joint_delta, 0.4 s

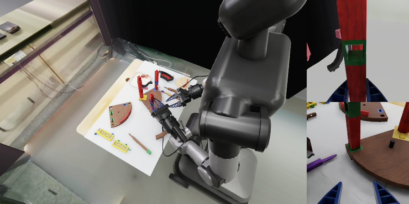R joints 13 -38 50 -106 80 10 2, 245 -47 61, 68 58 -45, 64 -77 0, 40. L joints 16 13 -32 -84 4 -42 -83, 329 37 171, 89 -44 15, 44 90 -1, 20. Camera 104 436 910, 24 -45 -86, -88 -47 0

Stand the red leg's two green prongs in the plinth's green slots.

R500500500500500500500501 L487507488518522486514480
